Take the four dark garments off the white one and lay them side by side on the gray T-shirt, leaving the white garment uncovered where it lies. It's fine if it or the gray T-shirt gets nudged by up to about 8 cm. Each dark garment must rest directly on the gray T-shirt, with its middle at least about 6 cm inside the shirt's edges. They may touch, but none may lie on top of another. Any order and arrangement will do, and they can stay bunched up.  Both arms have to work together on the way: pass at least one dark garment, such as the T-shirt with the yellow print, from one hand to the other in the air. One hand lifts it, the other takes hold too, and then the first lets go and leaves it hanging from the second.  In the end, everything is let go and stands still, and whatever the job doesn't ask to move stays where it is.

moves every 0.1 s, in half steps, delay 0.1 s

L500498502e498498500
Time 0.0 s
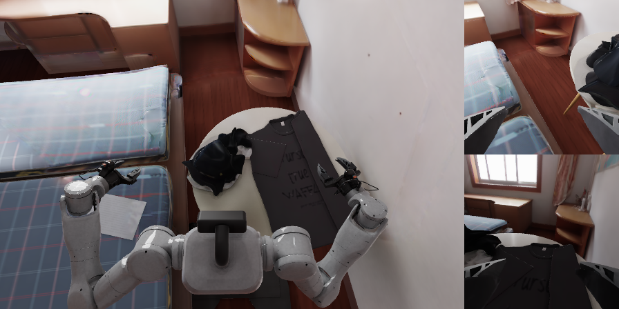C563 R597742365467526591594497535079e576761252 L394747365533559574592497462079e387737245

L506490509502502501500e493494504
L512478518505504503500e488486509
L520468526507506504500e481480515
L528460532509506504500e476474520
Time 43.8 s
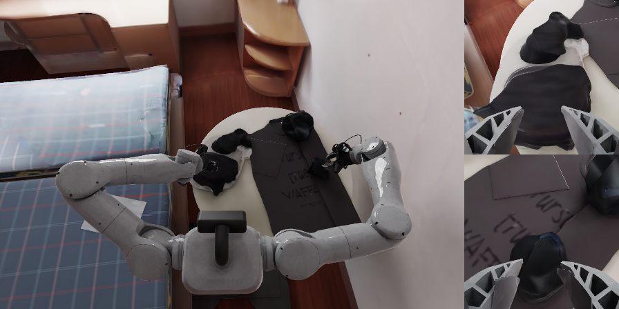C563 R606772379457586525550500587043e612696290 L472761374519587546593500462043e393670316

L502520508
L504524509
L505530511
L505530511
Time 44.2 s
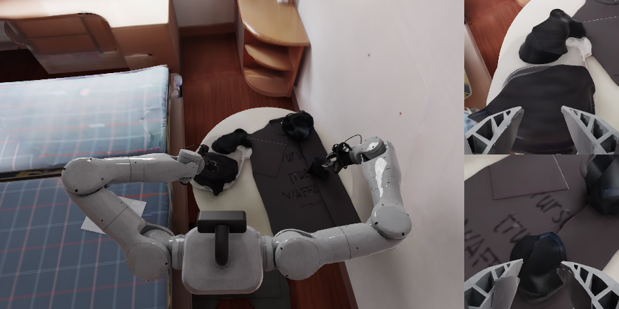C563 R606772379457586525550500587043e612696290 L472765376519587546593500462043e395672319

L505530511
L505530511
L504522507
L504522507
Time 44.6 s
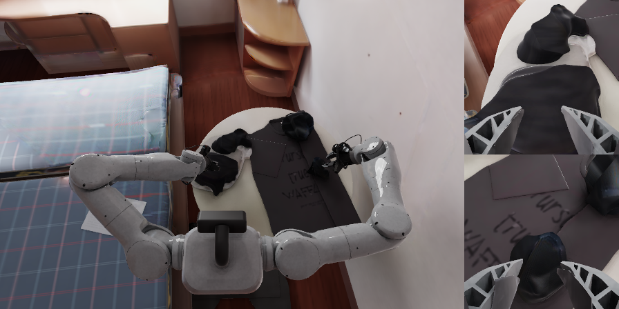C563 R606772379457586525550500587043e612696290 L473770379519587546593500462043e397674322

L504526509
L504530509
L504530509
L504528509
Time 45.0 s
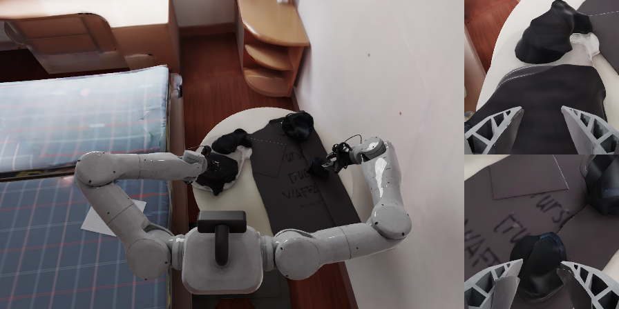C563 R606772379457586525550500587043e612696290 L474775381519587546593500462043e399676325

L501530506
L500532502
L500522500
L502516500
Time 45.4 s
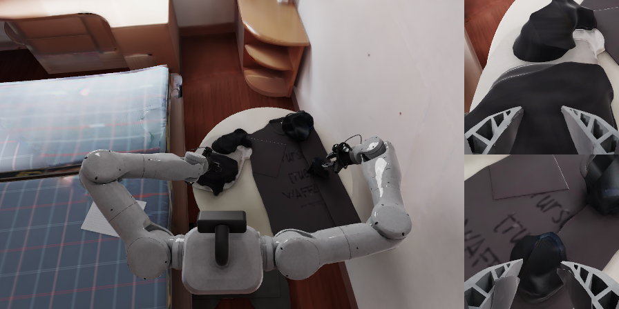C563 R606772379457586525550500587043e612696290 L474780382519587546593500462043e401678328

L502514501
L501512498500500500460
L499510496498500500460
L497508495498500500471
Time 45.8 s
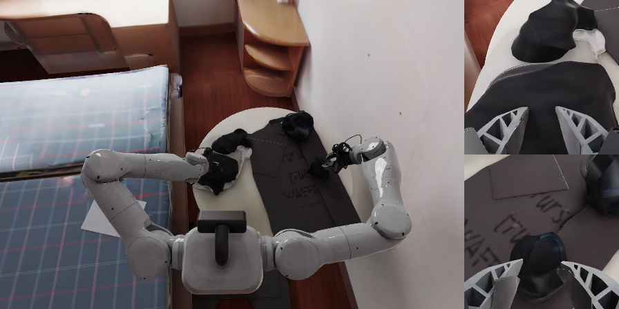C563 R606772379457586525550500587043e612696290 L475781383519586547593500462022e402679328

L497508495498500500485
L497508495498500500485
L497508495498500500485
L497500495
L499492494
L499482494
L500472500
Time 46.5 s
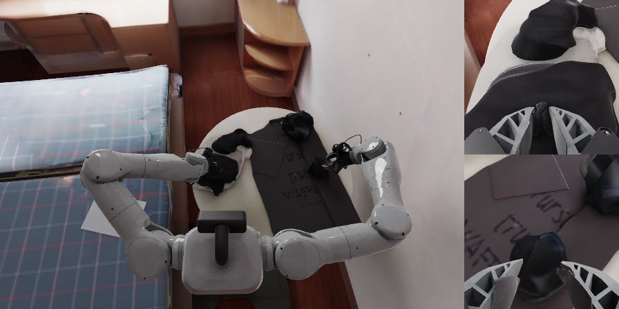C563 R606772379457586525550500587043e612696290 L474781382519587546593500462014e401678328

L500466502
L501462506502500500487
L503470505502500500487
L503470505502500500487
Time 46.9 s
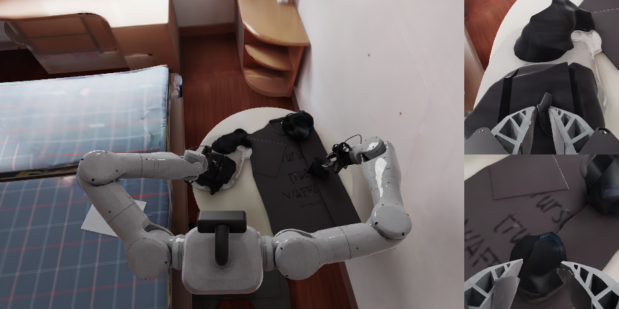C563 R606772379457586525550500587043e612696290 L474776381519587545593500462013e400676326

L503468503
L501462506
L503462505
L503462505
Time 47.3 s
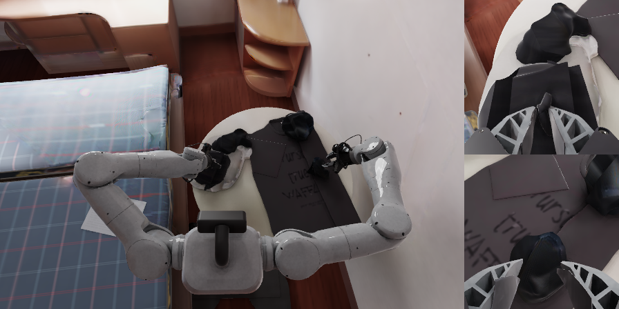C563 R606772379457586525550500587043e612696290 L474772381518587545593500462013e399674324

L503462505
L501472506
L501472506
L501468504
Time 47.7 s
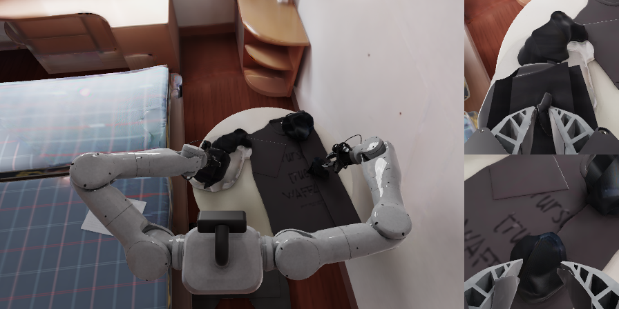C563 R606772379457586525550500587043e612696290 L474766381518587545593500462013e398671322

L503462505
L503462505
L503462505
L503460505
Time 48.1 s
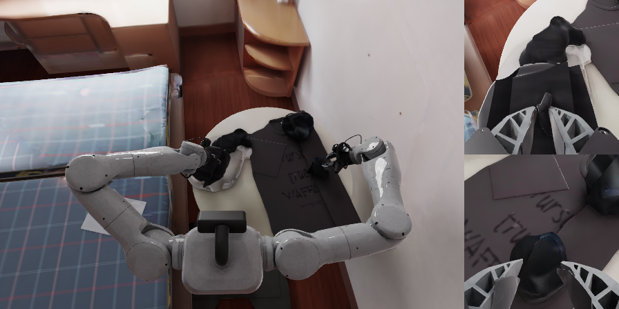C563 R606772379457586525550500587043e612696290 L474760381518587545593500462013e398669320

L503472505
L501484506
L501492504
L501492504
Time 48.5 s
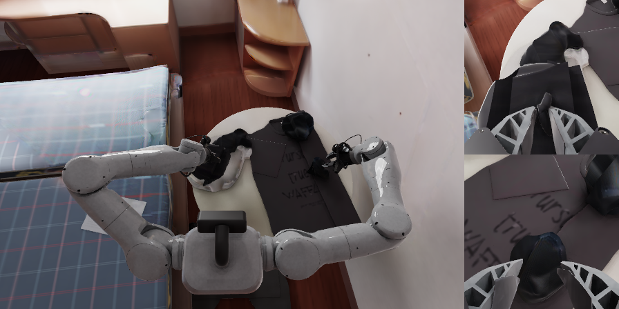C563 R606772379457586525550500587043e612696290 L474757381519587545593500462013e397668319

L501494504
L501494504
L500494502
L500496502
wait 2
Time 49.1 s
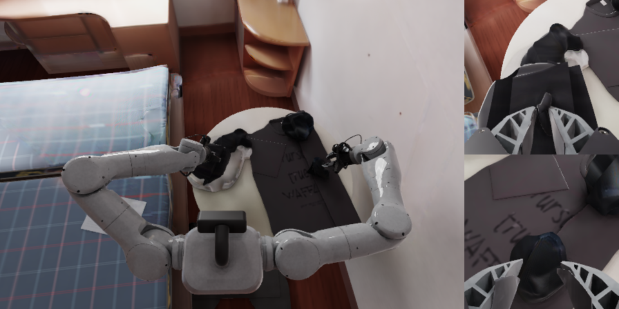C563 R606772379457586525550500587043e612696290 L474756382519587546593500462013e398668319

L509498502502502500490e505498505
L528494506502508501490e522490513
L561490508505516503490e545480526
L592486507507524504490e568476538
L621488499507532504490e588474543
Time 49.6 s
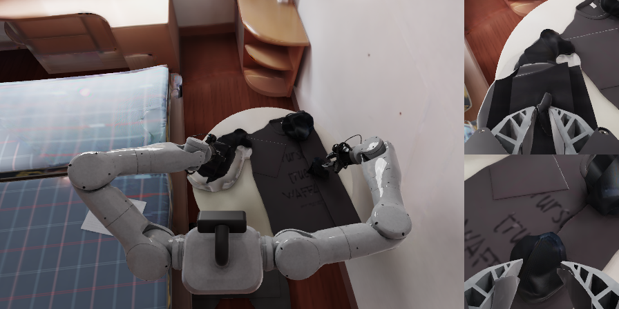C563 R606772379457586525550500587043e612696290 L480755383520586547590502457013e401666321

L647490486505538503490e605474543
L667496469505544503490e620478540
L683504447502546501490e633484533
L687514420500548502490e639492525
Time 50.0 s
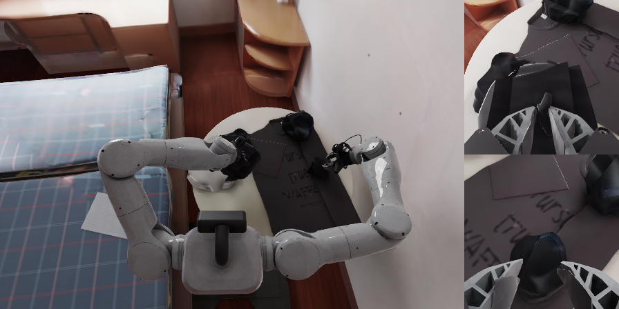C563 R606772379457586525550500587043e612696290 L513753378532585543574506433013e425660330

L683520396498548500490e639502513
L673528378496548501490e634510504
L652532368494544501490e624516494
L627532368492538500490e608518487
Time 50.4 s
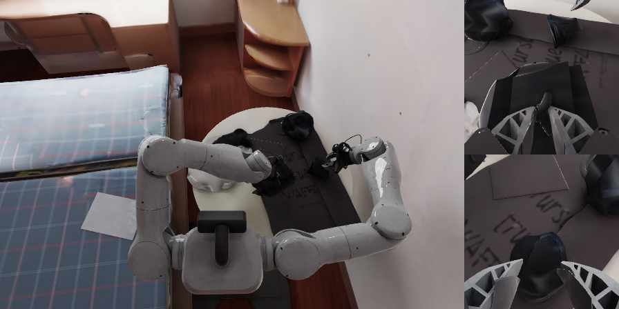C563 R606772379457586525550500587043e612696290 L549757357543586528547505412013e452660332

L599530380492532500490e587518484
L571524408494524499490e564516485
L542516441496514499490e539512491
L517506477e516506496
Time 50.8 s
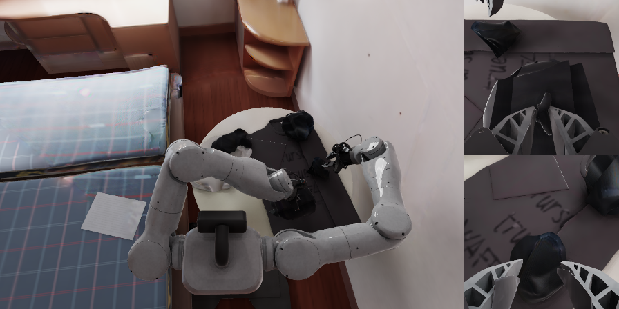C563 R606772379457586525550500587043e612696290 L566762335548587515528501404013e468663329

L505502497
L502500500
hold
hold
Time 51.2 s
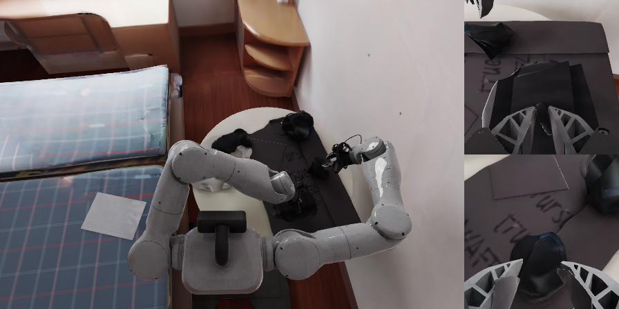C563 R606772379457586525550500587043e612696290 L568763333548587514527500404013e469664329

hold
hold
L502512500
L502524500
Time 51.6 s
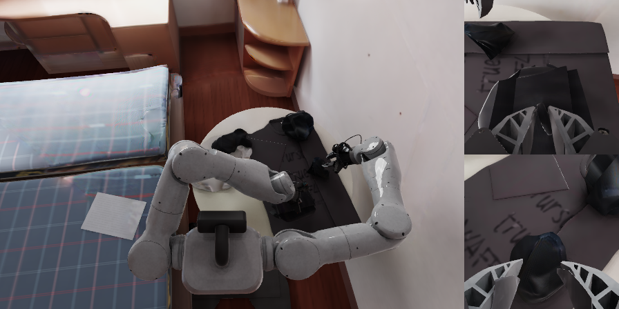C563 R606772379457586525550500587043e612696290 L568763333548586514527500404013e469664329

L500532500
L498524500e497532521
L498524500e493538524
L500526498
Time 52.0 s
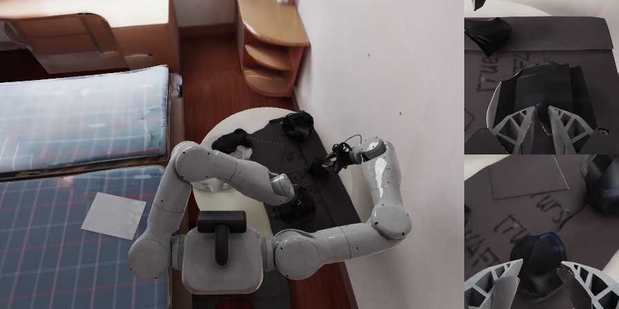C563 R606772379457586525550500587043e612696290 L568768333548587514526501404013e470668331

L500530498
L499532502
L498532500e498542519
L500520500e492540520
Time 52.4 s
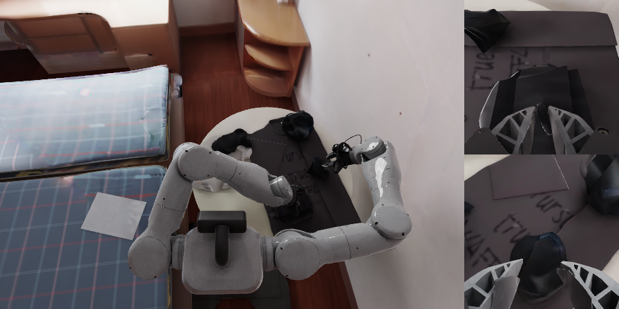C563 R606772379457586525550500587043e612696290 L568774333548586514526501404013e471673333

L501514496
L500512500
L499516502
L498518500
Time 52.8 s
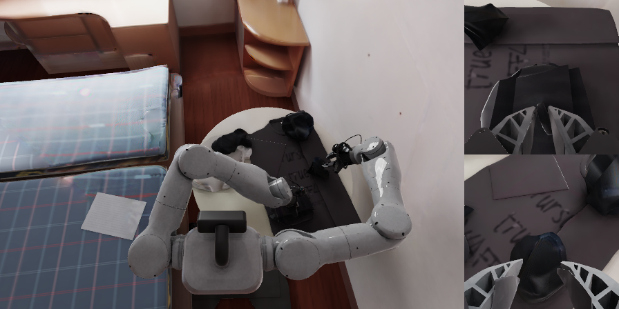C563 R606772379457586525550500587043e612696290 L568776333549586513527500404012e470678336

L498512499500500502531e499516506
L498508499500500502531e497512505
L498502500498500500524
L499500502500500500506
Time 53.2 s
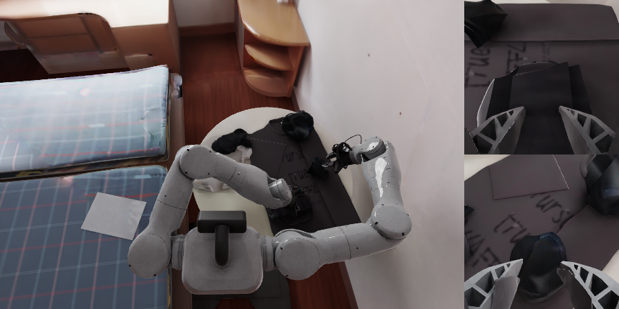C563 R606772379457586525550500587043e612696290 L568778333548587513527500404039e470680337

hold
hold
hold
L496490499
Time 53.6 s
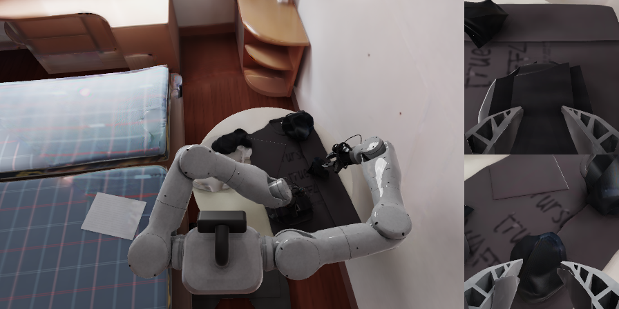C563 R606772379457586525550500587043e612696290 L568778333548586514527500404043e470680337

L496478499
L496468499
L496476501
L496476501
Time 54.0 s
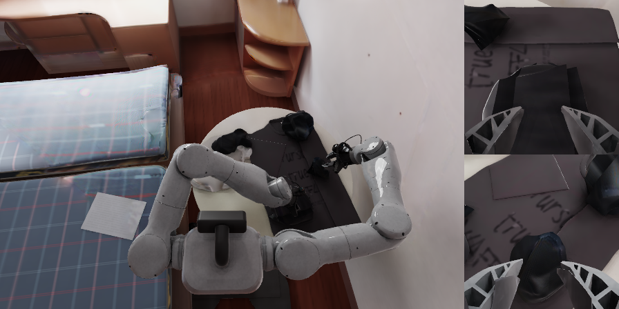C563 R606772379457586525550500587043e612696290 L567774333548587513527500404043e468678337

L494474499
L496468499
L496468499
L496468501
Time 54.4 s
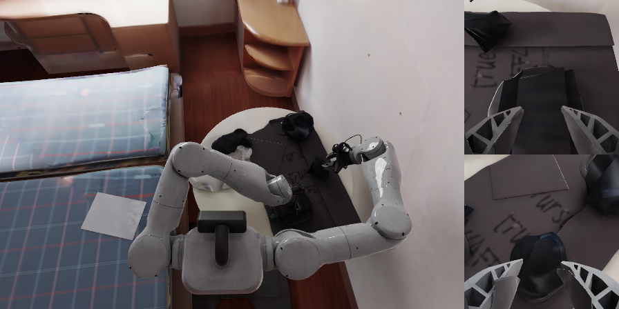C563 R606772379457586525550500587043e612696290 L567769333548587513527500404043e466675336

L496478501
L498490500
hold
hold
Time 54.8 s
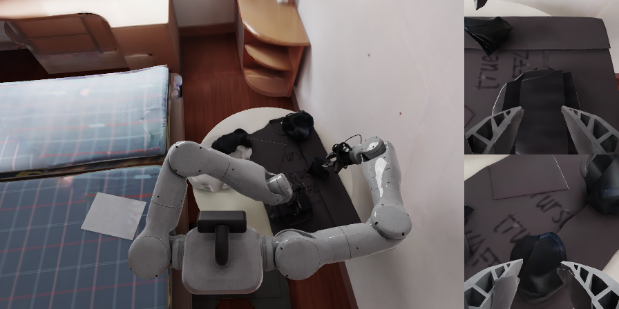C563 R606772379457586525550500587043e612696290 L566766333548586513527500404043e465673336

hold
R496498507e499498504
R478490528505500503500e497494513
R452480556512502506500e493490524
R426472579516504507500e490484535
R400464593517504510500e484480545
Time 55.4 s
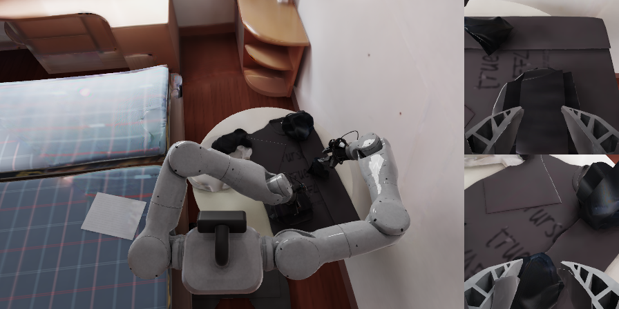C563 R600769387455583531552496585043e611695293 L566766333548587513527500404043e465673336

R380458602517504512500e478478554
R364458604518508514500e471476562
R348460599514510515500e466472565
R343468586509510514500e459472569
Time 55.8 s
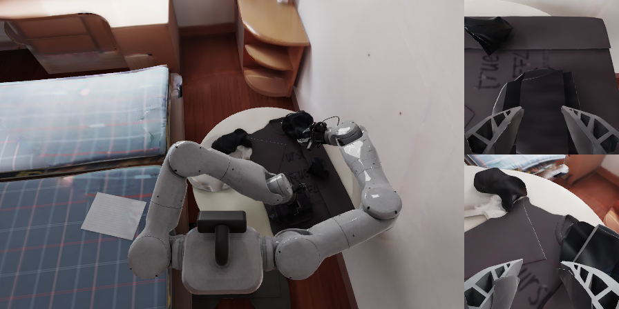C563 R575760408449573545559491581043e607690304 L566766333548587513527500404043e465673336

R338476573505512513500e450472569
R342494553498516511500e446474568
R346508534491516506500e439474565
R353524514486516503500e434476562
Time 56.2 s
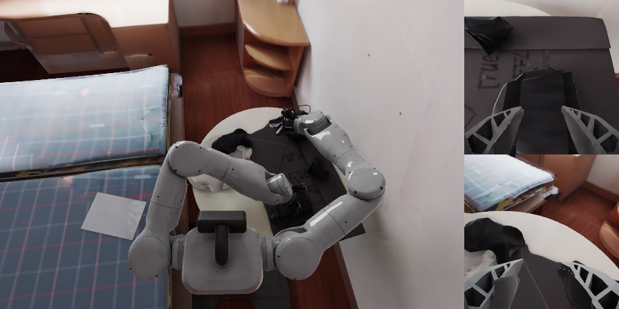C563 R544755423448567554569495572043e597685317 L566766333548587513527500404043e465673336

R366538496485516497500e433478557
R382552476482516492500e432482551
R396558460479514490500e432484544
R414560450478512487500e435486540
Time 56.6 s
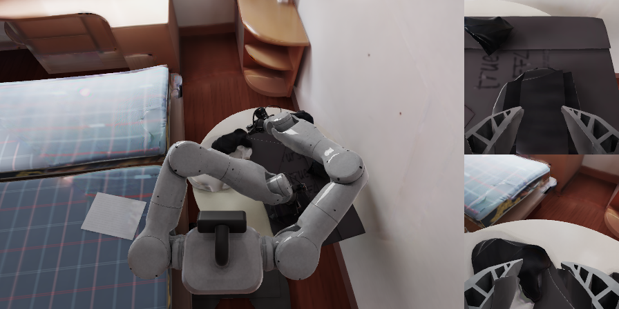C563 R519762422457573553579502562043e584680328 L566766333548587513527500404043e465673336

R434560446480510484500e442490532
R448554446482506484500e449492526
R464546451484504485500e457494520
R477534462489504488500e468496514
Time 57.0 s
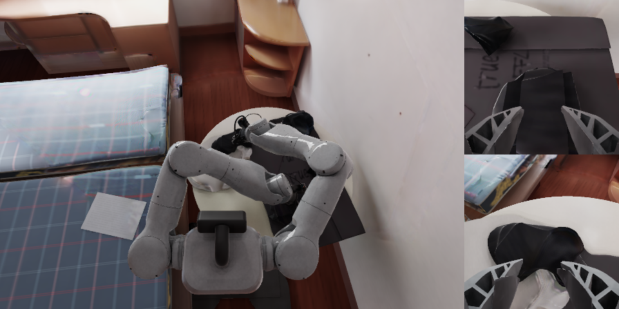C563 R507772412468584545583502555043e573678334 L566766333548587513527500404043e465673336

R488522474494502491500e481498508
R495510487e493498504
R499504496
hold
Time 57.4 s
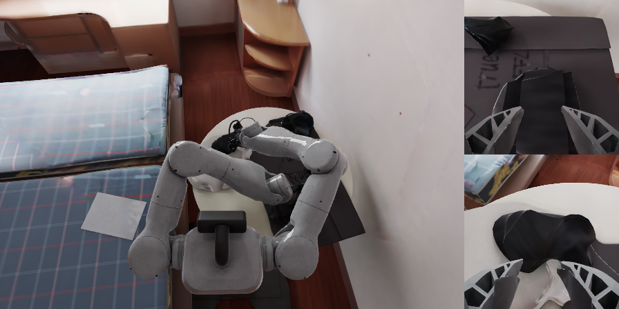C563 R504776408473587542584500554043e569678336 L566766333548587513527500404043e465673336

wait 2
R496510507
R491518516
R488522519
R488522519
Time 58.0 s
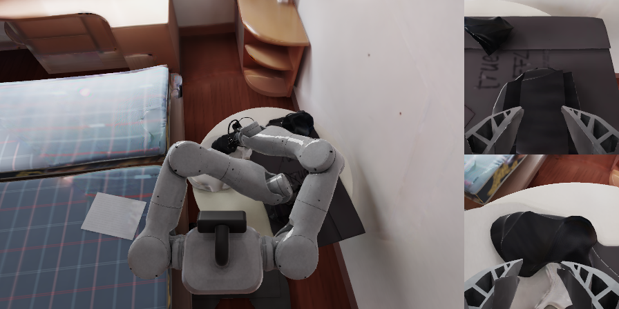C563 R503778410473587542584500554043e567679337 L566766333548587513527500404043e465673336

R491514512
R491514512500498502500e477500507
R490516517e471500509
R494520520
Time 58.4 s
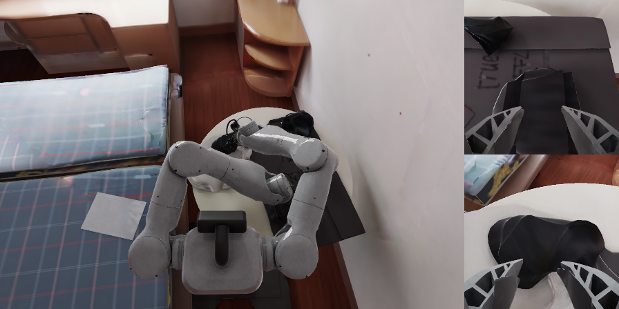C563 R501781413472587542584501555043e563681339 L566766333548587513527500404043e465673336

R490520521
R490524519
R493516512500498500500
R495520505e475502506
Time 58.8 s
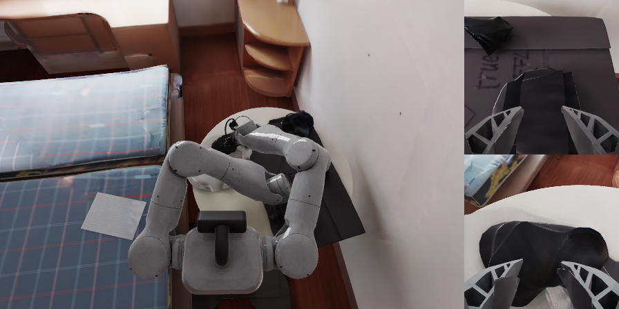C563 R499785417472586542584500555043e559684341 L566766333548587513527500404043e465673336

R499526504e473502506
R503520505
R503514503
R500514500
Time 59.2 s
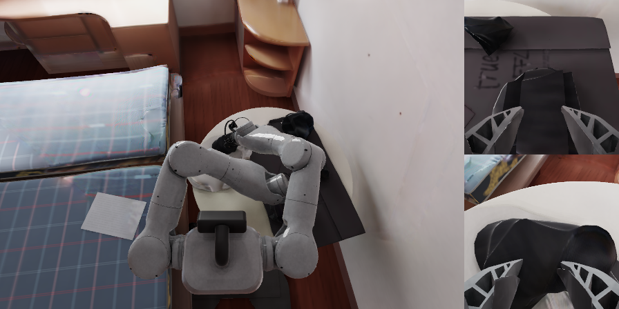C563 R499789418472587542583500555043e555685342 L566766333548587513527500404043e465673336

R498510500500500500460
R500506500500500500460e488496501
R501504498500500498471e490494500
R503504497500500498483
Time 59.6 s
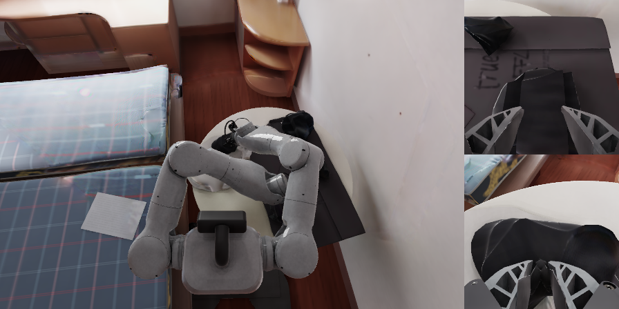C563 R498790418472586542583500555018e554685342 L566766333548587513527500404043e465673336

R503504497500500498483
R501504498498500500483
R501498498
R501490498
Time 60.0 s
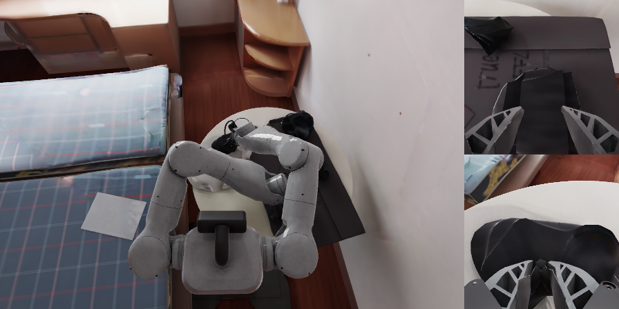C563 R499790418472586542583500555018e554684342 L566766333548587513527500404043e465673336

R501480498
R499468502e490470494
R499466504502500500486e488468493
R499464506504498499487
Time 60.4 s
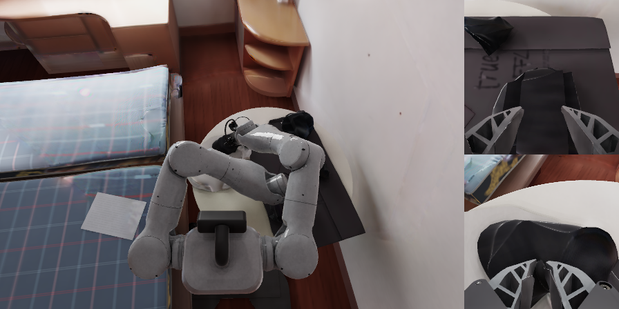C563 R499787417472587541583501555014e554681341 L566766333548587513527500404043e465673336

R497464505502500500487
R497462505
R496460507
R496460507
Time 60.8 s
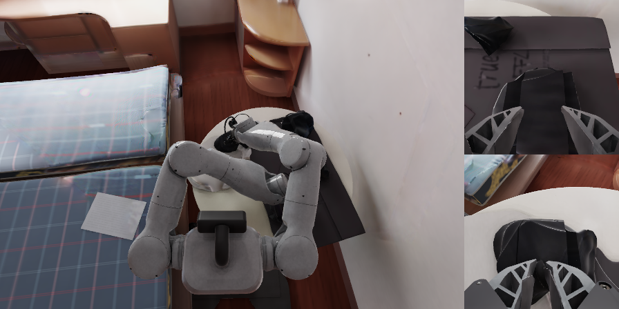C563 R499782417473587541583500555013e553678340 L566766333548587513527500404043e465673336

R495470505
R495470505
R497466503
R495460505
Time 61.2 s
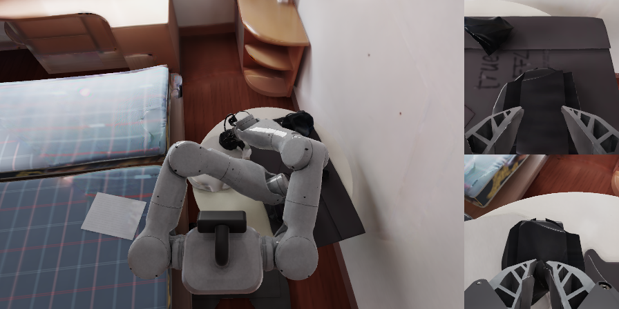C563 R500777417473587541583500555013e554674339 L566766333548587513527500404043e465673336

R493460506
R493460506
R495470505
R495482505
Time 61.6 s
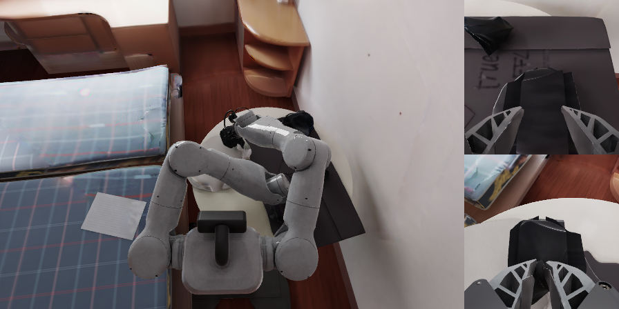C563 R499771417473587541583499555013e555671337 L566766333548587513527500404043e465673336

R495490503
R495492503
R495492503
R497494503
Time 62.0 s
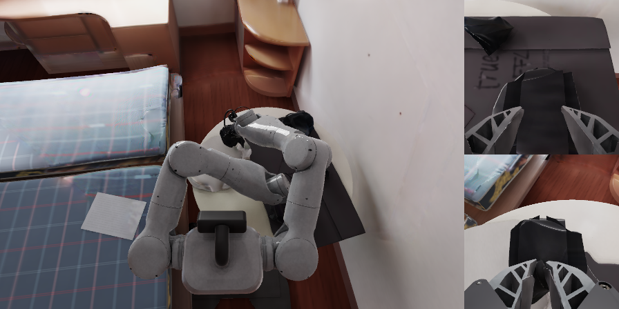C563 R499770417473587541583500555013e555671337 L566766333548587513527500404043e465673336

R499494502
R499496502
hold
hold
